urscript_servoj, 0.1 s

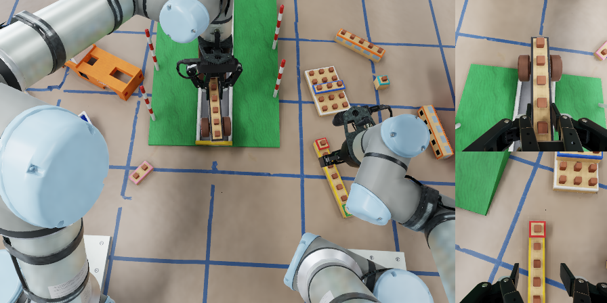R joints 68 -110 152 -143 -81 -41, 342 -321 73, 25 8 -97, 32 -95 0, 62. L joints -113 -116 -83 -86 85 149, 476 5 139, -30 1 -95, -14 99 6, 32. Camera -4 -44 900, 39 1 -92, 5 -100 1
servoj([1.1827, -1.9275, 2.6523, -2.4999, -1.4135, -0.7099]) # right
rq_move(76) # right
servoj([-1.9654, -2.0287, -1.4544, -1.5031, 1.4842, 2.6013]) # left
rq_move(162) # left

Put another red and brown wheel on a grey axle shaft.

servoj([1.1832, -1.9221, 2.6559, -2.5064, -1.4126, -0.7097]) # right
rq_move(74) # right
servoj([-1.9584, -2.0371, -1.4723, -1.4596, 1.4806, 2.6641]) # left
rq_move(255) # left
